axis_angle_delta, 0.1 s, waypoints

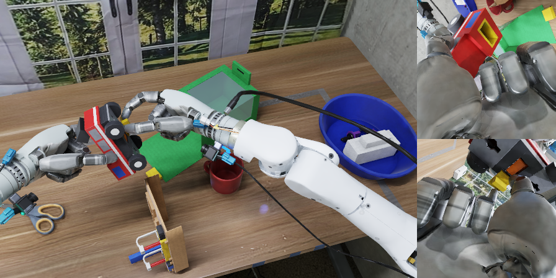R 510 87 326, -6 97 -24, -98 0 22, 27, tips -57 -143 233, -53 -178 234, -23 -143 136, -2 -144 133, 17 -151 126. L 465 126 306, -26 -87 -42, 90 -6 -44, 46, tips -80 139 220, -88 205 222, -45 148 126, -24 150 123, -4 157 116. Camera 39 67 852, 59 -17 -79, -28 -96 0

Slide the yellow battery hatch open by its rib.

right position: 0.0 0.0 0.0; rotation: -0.95 -0.26 0.18 0.8; gripper: 2.9; thumb: -0.1 0.1 0.0; index: 0.0 0.0 0.0
left position: -0.2 -0.1 0.1; rotation: 0.56 -0.49 -0.66 0.9; gripper: 0.5; thumb: 0.0 -0.1 0.0; index: 0.1 -0.1 0.0; ring: 0.0 0.0 0.0
